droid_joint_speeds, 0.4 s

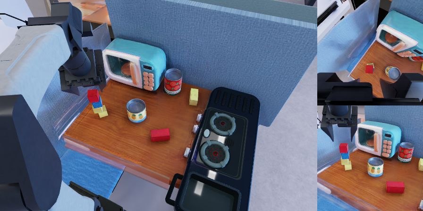R joints 29 88 78 -51 -3 -5, 298 170 158, 39 29 -87, 57 -82 -1, 64. Camera 11 -168 592, 57 24 -79, 39 -92 0

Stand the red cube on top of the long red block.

[0.01, 0.02, -0.10, 0.09, 0.00, 0.02, 0.13]
